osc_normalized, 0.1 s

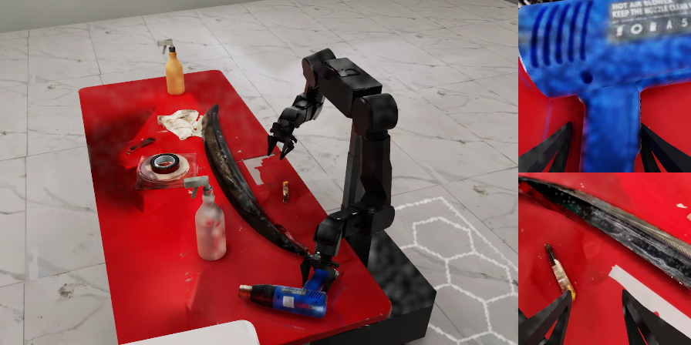R 221 -113 113, 58 46 -67, 62 -79 0, 52. L 332 497 23, 43 45 -78, 72 -70 -1, 63. Camera 875 1481 1208, -29 -77 -56, -94 35 0

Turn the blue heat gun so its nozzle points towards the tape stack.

[0.000, 0.000, 0.000, 0.000, 0.000, 0.000, -0.05, 0.001, 0.016, 0.020, 0.001, -0.016, -0.071, 0.56]
